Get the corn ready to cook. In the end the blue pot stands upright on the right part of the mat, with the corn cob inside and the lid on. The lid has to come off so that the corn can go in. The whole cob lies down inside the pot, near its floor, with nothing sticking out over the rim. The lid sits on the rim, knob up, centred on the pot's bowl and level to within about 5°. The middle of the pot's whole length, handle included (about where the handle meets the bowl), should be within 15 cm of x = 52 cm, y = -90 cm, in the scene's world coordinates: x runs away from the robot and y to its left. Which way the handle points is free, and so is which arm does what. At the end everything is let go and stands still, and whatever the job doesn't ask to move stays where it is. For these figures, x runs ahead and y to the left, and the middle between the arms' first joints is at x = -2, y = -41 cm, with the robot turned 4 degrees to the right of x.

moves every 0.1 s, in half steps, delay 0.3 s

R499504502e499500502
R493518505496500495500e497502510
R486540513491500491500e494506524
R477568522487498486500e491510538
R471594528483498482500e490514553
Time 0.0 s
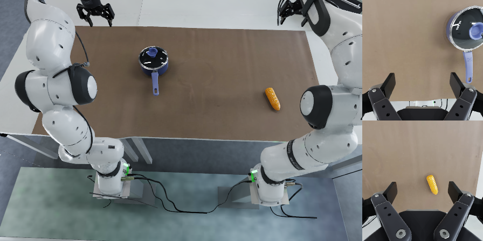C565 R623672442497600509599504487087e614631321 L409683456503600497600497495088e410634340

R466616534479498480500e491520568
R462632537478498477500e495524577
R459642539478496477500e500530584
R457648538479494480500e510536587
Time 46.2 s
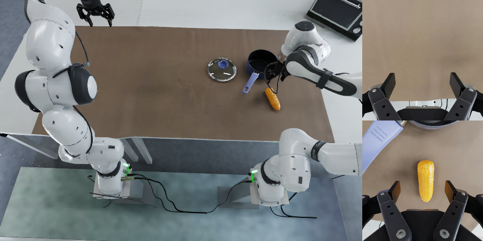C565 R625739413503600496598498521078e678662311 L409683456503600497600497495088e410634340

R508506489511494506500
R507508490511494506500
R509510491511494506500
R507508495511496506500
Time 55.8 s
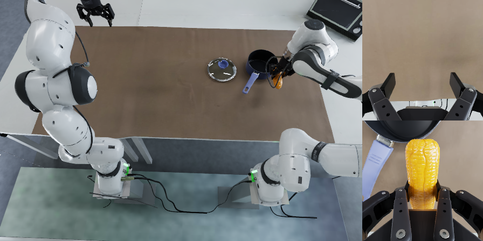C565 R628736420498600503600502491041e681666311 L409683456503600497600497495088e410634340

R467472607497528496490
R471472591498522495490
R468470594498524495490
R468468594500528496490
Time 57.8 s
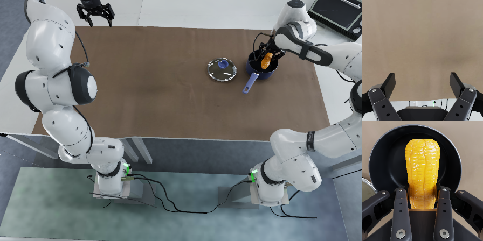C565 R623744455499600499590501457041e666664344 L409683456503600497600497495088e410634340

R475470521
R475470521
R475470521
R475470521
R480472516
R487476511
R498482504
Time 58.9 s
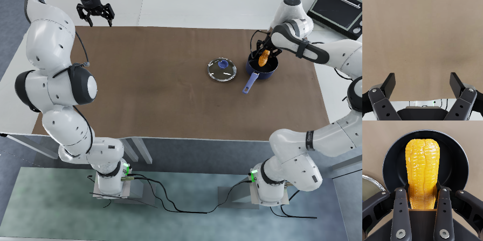C565 R620741458500600502590500457041e664663346 L409683456503600497600497495088e410634340

R503496495
R503496495
R503496495
R503496495
R503498495
R503498495
R503498495
R503498495
R502510496
R502522496
R501542498
R498560499
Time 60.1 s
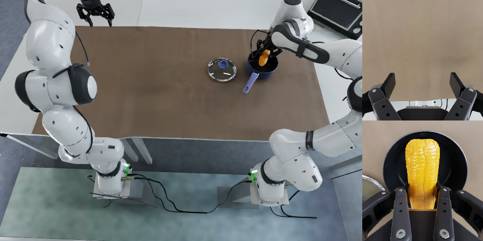C565 R620741458500600502590500457041e663663346 L409683456503600497600497495088e410634340

R493574501
R487578502
R486564504
R486556506
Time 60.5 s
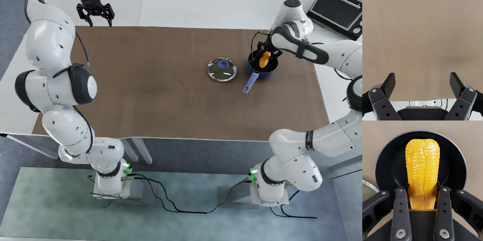C565 R622747457501600500590499456041e664663347 L409683456503600497600497495088e410634340

R485550508
R485548508
R482546508
R482542508
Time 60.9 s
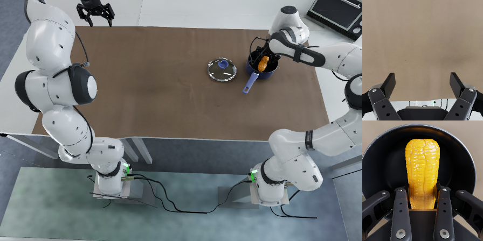C565 R623754456502600499590498456041e664664348 L409683456503600497600497495088e410634340

R480540507
R480540507
R480540507
R480536507
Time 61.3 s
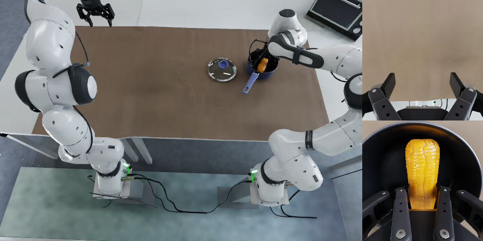C565 R623758456502600499590498456041e664665349 L409683456503600497600497495088e410634340

R480530507
R480526507
R480522507504498502517
R480520507504498502517
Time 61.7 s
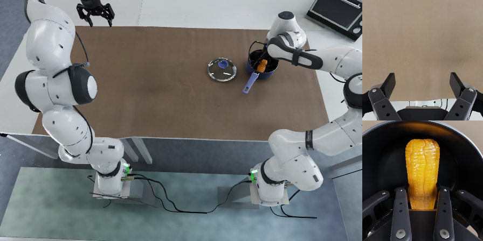C565 R623760456502600499590498456041e664666349 L409683456503600497600497495088e410634340

R480520507504498502517
R482520508505496503512
R484520509505496503500
R485520508505496503500
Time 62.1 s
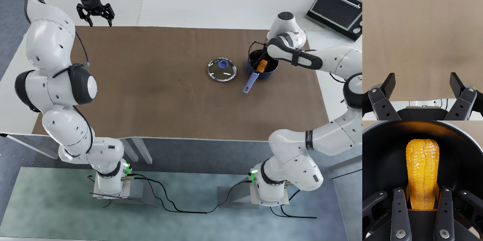C565 R622760456502600499590498456058e665667349 L409683456503600497600497495088e410634340

R485520508
R483520507
R483520507
R483520507
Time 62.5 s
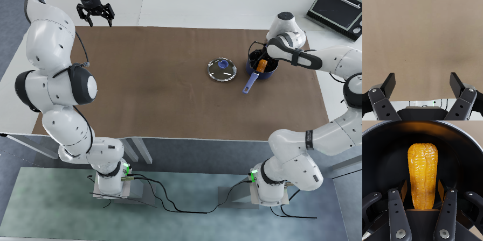C565 R622760457502600499590498456058e665667349 L409683456503600497600497495088e410634340

R483520507
R483520507
R484518505
R485512503
R490504502
R495498502
R500494500
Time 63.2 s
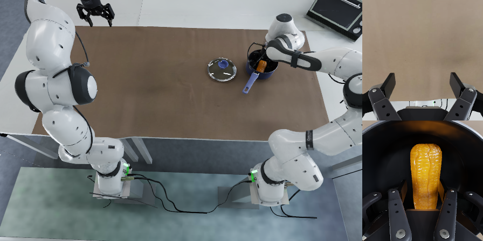C565 R621763457502600501590499457058e665668350 L409683456503600497600497495088e410634340

R504492500
R504492500
R505492498
R507492499
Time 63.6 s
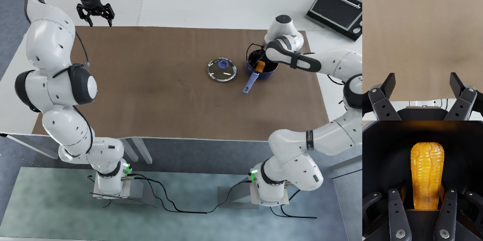C565 R620764458500600501590501457058e667670350 L409683456503600497600497495088e410634340

R507492499
R507492499
R507492499
R507478499
R507462499
R508426498
R512398495
R510370490495502497529
R505354487493502496529
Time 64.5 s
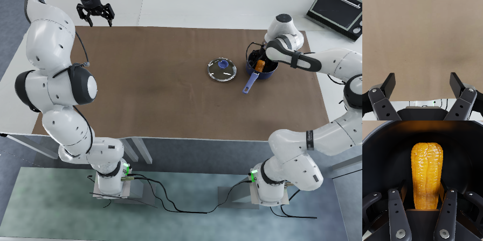C565 R619760459499600503591502458058e667670350 L409683456503600497600497495088e410634340

R482372483493510496528
R459394483493516496515
R435434481491528495500
R418464483491534495500
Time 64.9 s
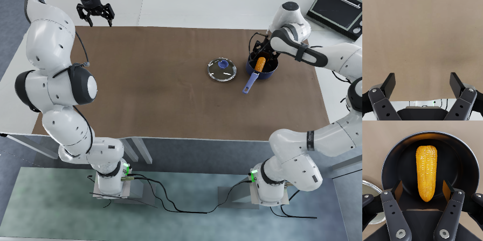C565 R618744459498600504589503455079e666667348 L409683456503600497600497495088e410634340

R428482486492530494500
R424488489492532494500e435460520
R424492489491534495500
R432490491493532496500
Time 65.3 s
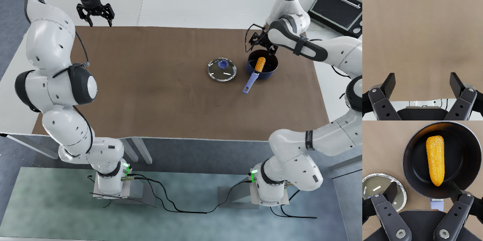C565 R607734458498600504582504443087e660662349 L409683456503600497600497495088e410634340

R427488497496534495500
R421486499497536496500
R428486500497534496500
R423486500497534496500
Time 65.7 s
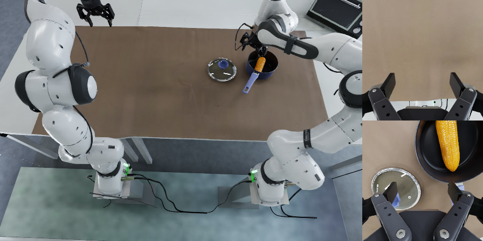C565 R596735457498600501573502431087e656660352 L409683456503600497600497495088e410634340

R420486500497536496500
R427484501498534495500
R427486501498538495500
R428486502498540495500
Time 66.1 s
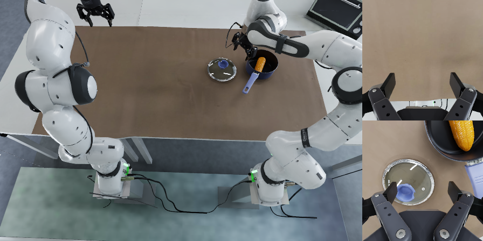C565 R581735456498600500558501418087e648659356 L409683456503600497600497495088e410634340

R449484502499532497500
R461496504499522497500
R473504504499514497500
R478510502499510497500
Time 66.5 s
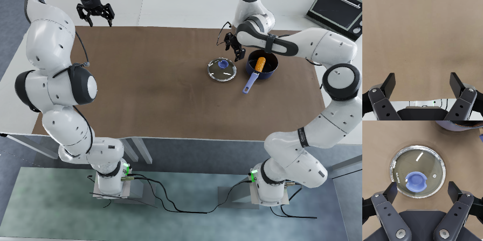C565 R571736455499600500544500410087e643658359 L409683456503600497600497495088e410634340

R480510503499508497500
R481508501499508497500
R486506501
R492504502
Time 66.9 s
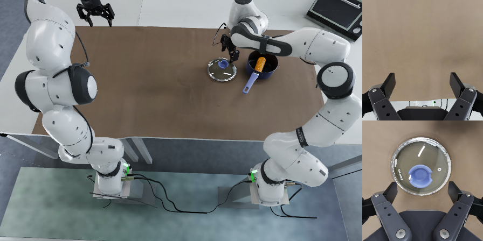C565 R566739456500600500537500407087e639659361 L409683456503600497600497495088e410634340

R495504504
R498506504
R496508503
R496504503
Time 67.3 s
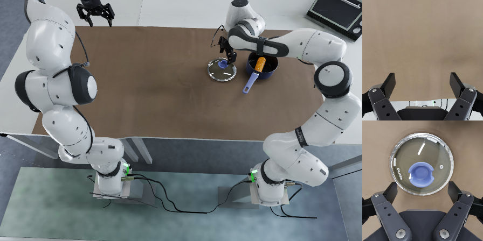C565 R564742455500600499535499406087e637659362 L409683456503600497600497495088e410634340

R496502500
R496498500
R496496500
R496496500
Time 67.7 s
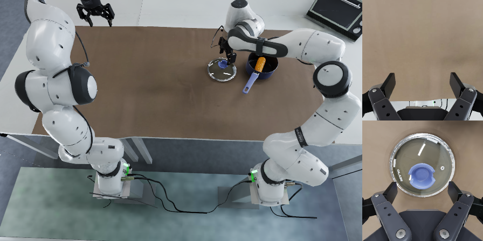C565 R564743456500600499535499406087e637659363 L409683456503600497600497495088e410634340

R496496500
R497496501
R498496499
R500494500
R501494498
R503492499
R503492499
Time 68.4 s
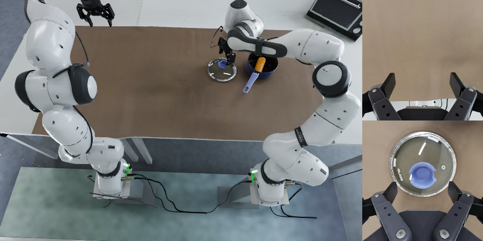C565 R563744456500600499535499406087e637660363 L409683456503600497600497495088e410634340

R503492499
R503508499
R503526499
R501540498
R500546496
R499544497
R499538497
R500528500
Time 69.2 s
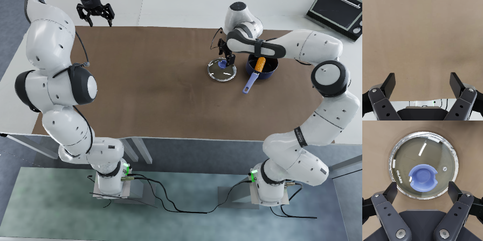C565 R564748456500600499534499406087e636660363 L409683456503600497600497495088e410634340

R499524502
R498524504
R499524506
R497526505
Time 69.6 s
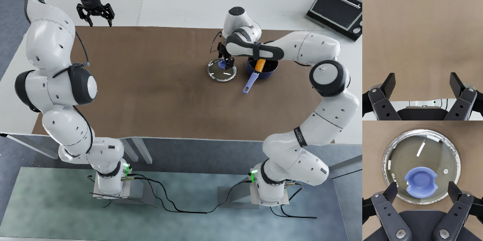C565 R564753455501600499534498406087e636661364 L409683456503600497600497495088e410634340

R497528505
R498522504
R498516504
R500510504
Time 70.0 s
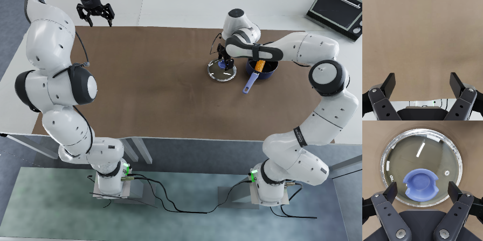C565 R564755455501600499534498406087e636661365 L409683456503600497600497495088e410634340

R500506504
R500506504
R498506504
R497504501
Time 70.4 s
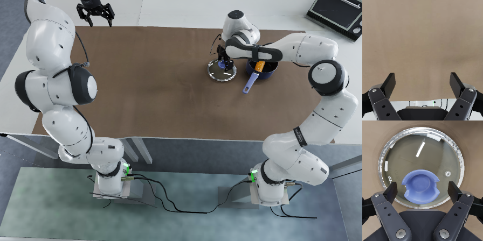C565 R563757455501600499534498406087e636662365 L409683456503600497600497495088e410634340

hold
hold
hold
hold
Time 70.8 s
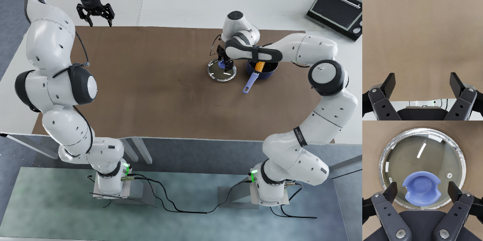C565 R564758456501600499534499406087e636663366 L409683456503600497600497495088e410634340

R499498502501498503460
R497498501499498502460
R498498499499498502460
R500498500499498502460
R501500498499500502460
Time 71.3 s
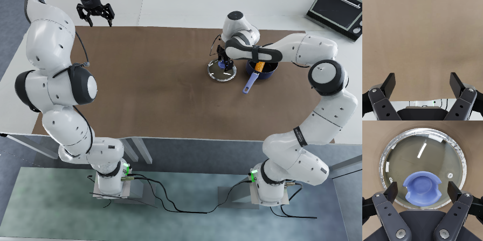C565 R563758456501600500534499406069e636663366 L409683456503600497600497495088e410634340

R501500498500500500460
R501500498500500500460
hold
hold
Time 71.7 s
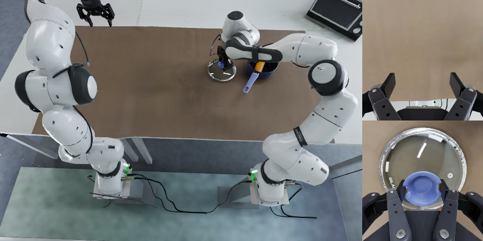C565 R563758456501600500534499406061e637663366 L409683456503600497600497495088e410634340

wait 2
R501482498498498504490
R501464498
R501420498497500510490
R505380498495500513490
R525350495491500518490
R546334495488498518490
R569360494490494515490
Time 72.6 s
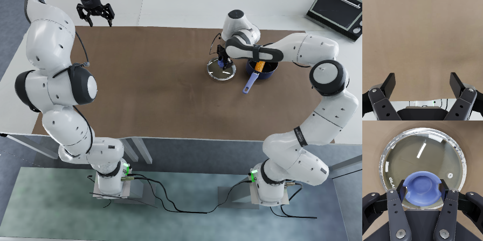C565 R562754456499600500534501406061e638662365 L409683456503600497600497495088e410634340

R582392492492494511490
R586420487494492508490
R563444484494492506490
R566460483494492506490
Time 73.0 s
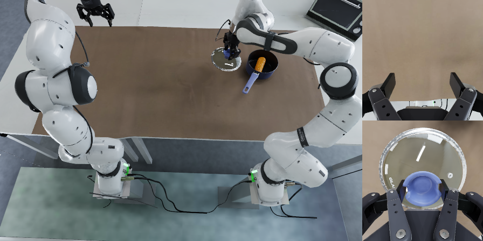C565 R569734457490599498532501405061e643660360 L409683456503600497600497495088e410634340

R569470481493492505490
R582474478493492505490
R566478479494492503490
R569480478494492506490
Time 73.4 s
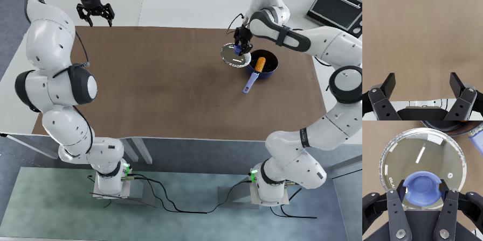C565 R581728458487599497532501405061e648658355 L409683456503600497600497495088e410634340

R570482476494492506490
R578484474494492508490
R563484475494492508490
R563486475495492509490
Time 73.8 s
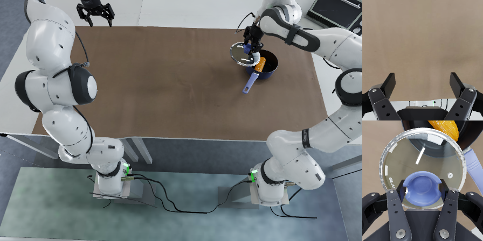C565 R593727458487599496532501405061e653658352 L409683456503600497600497495088e410634340

R562488477494492511490
R553488478494492511490
R546498482494492511490
R534508487494492511490
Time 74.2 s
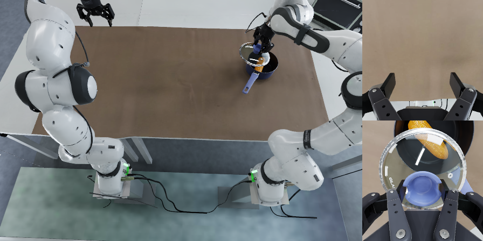C565 R606727457487599496532500405061e657658348 L409683456503600497600497495088e410634340

R517506489495490509490
R512512490495490509490
R510514494496492507490
R509512496497492505490
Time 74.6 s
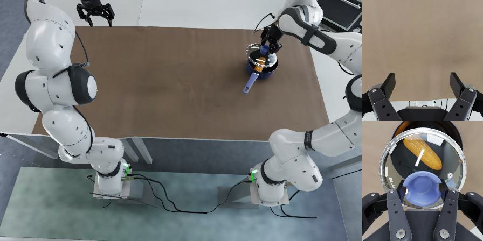C565 R615728457485599495531500405061e660659345 L409683456503600497600497495088e410634340

R510512498498492504490
R509510500498492504490
R508510502500492504490
R507510504501492503490
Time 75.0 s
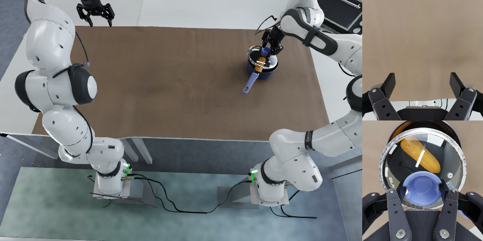C565 R617732456484598494532499405061e662660346 L409683456503600497600497495088e410634340

R506510506501492503490
R505510507501492503490
R502506505503492504490
R499502506503492504490
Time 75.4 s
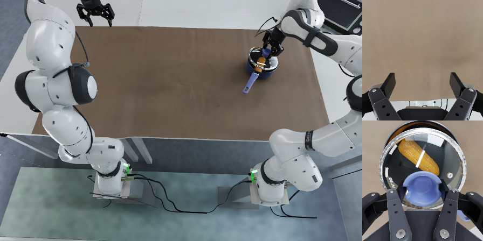C565 R619734456484598493531498405061e662661346 L409683456503600497600497495088e410634340

R497498505503492504490
R498496504501490503490
R498496504501490503490
R498496504501492503490
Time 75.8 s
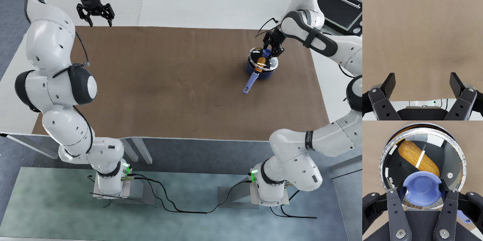C565 R620735456483598493531498405061e663662346 L409683456503600497600497495088e410634340

R498496504501492503490
R498496504501492503490
R498496504501492503490
R496496503501492503490
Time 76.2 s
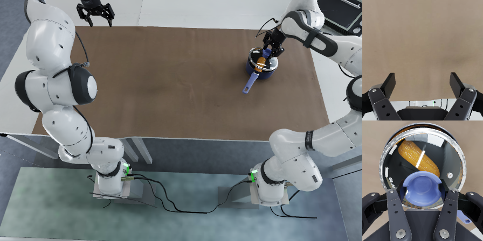C565 R620735456483598493532499405061e663662346 L409683456503600497600497495088e410634340

R498496504501492503490
R496496503501494503490
R496496503
R498498504
R500500504501494503490
R503500506501494503490
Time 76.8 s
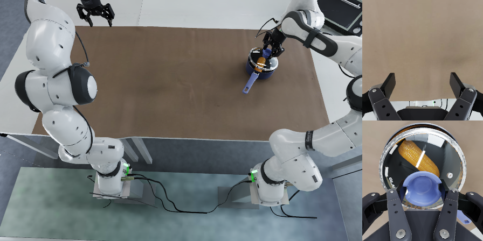C565 R620735456483598493533499406061e663662346 L409683456503600497600497495088e410634340

R507500508
R509498509
R510496512
R511494513
R513494514
R511496513502496501490
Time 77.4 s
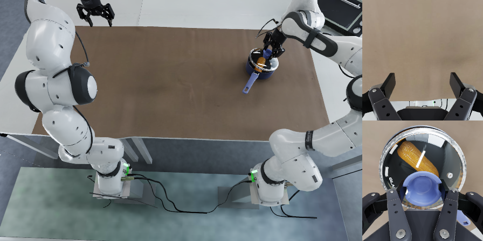C565 R621736456483598492534498406061e663662346 L409683456503600497600497495088e410634340

R511500513503496499490
R510506512503496495490
R510510512506496489490
R508516511508496486490
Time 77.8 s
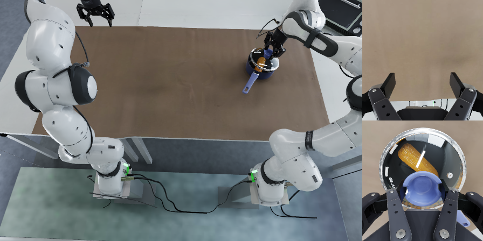C565 R622737457483598493534499406061e663662346 L409683456503600497600497495088e410634340

R503516506507498483490
R503516504507500483490
R503516499506500480490
R504512497504502484490
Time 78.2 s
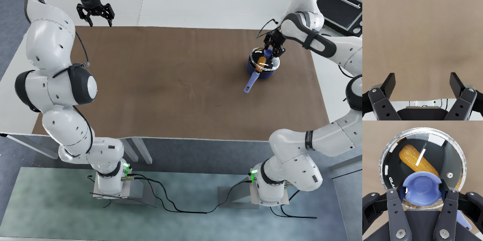C565 R623738458487599495535500406061e663662346 L409683456503600497600497495088e410634340

R505506498502502488490
R507504499502502492490
R507502499502502492490
R507502499501502494527
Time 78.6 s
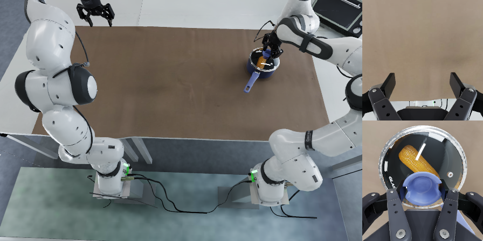C565 R622740458493600497536500407061e662661346 L409683456503600497600497495088e410634340

R507502499501502494527
R507502499501502494527
R508502498501502494520
R509502496499502493507
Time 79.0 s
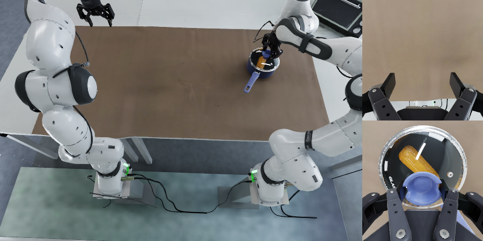C565 R622740458493600498536500407064e662661346 L409683456503600497600497495088e410634340

R507500495499502493500
R507498495499502493500
R505498496498502495500
R505500496498502495500
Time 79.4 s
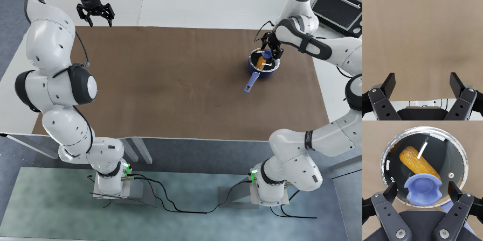C565 R622740459493600498536501407087e662661346 L409683456503600497600497495088e410634340

R505500496
R505500496
R505498496
R505498496
R502498496
R500498496
R497498496
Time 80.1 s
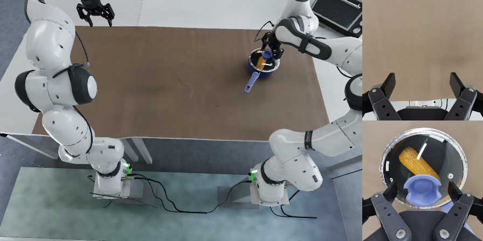C565 R623740459494600498536500407087e661660346 L409683456503600497600497495088e410634340

R497500496
R497500496
R497502496
R497502496
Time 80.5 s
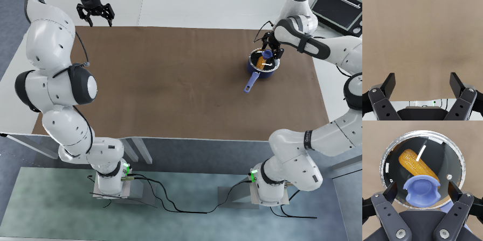C565 R623740459497600498536499407087e660659346 L409683456503600497600497495088e410634340

R496500495
R495500497
R495500497
R496498498
R496498498
R496486498
R496472498
R500442500
R503412499
R513380498
R522362496
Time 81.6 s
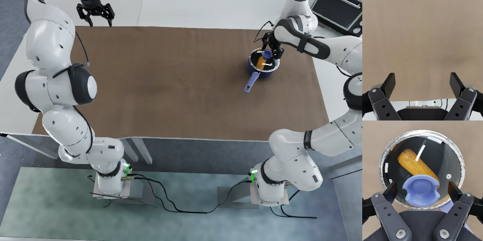C565 R623739459497600498535499406087e659658346 L409683456503600497600497495088e410634340

R533364497
R539374498498494504500
R536404497498494504500
R529430497497494505500
